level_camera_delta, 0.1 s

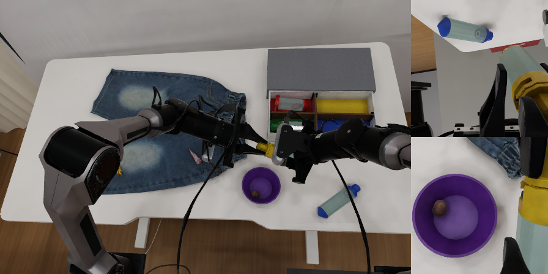R 93 720 274, -49 84 23, 26 -11 96, 35. L 34 690 287, 84 52 -17, 25 -10 96, 21. Camera 856, -13 90 42, 99 14 0

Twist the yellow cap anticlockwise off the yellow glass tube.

R500500500499500500465 L485491503500500500479
